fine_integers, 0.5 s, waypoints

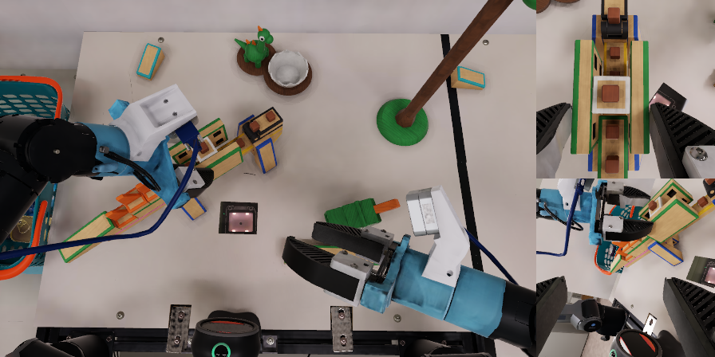R 170 -68 250, 36 88 -31, 34 -44 -83, 78. L 308 99 155, 29 -41 -86, -82 -57 0, 63. Camera 117 -22 690, 28 1 -96, 1 -100 0
16997,-6827,25032,-19345,-1120,-6091,7841,30761,9868,15462,24979,-13051,6734,6284

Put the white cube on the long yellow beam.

16998,-6825,25042,-19343,-1121,-6092,7942,30943,9985,14115,24993,-13048,6655,2218
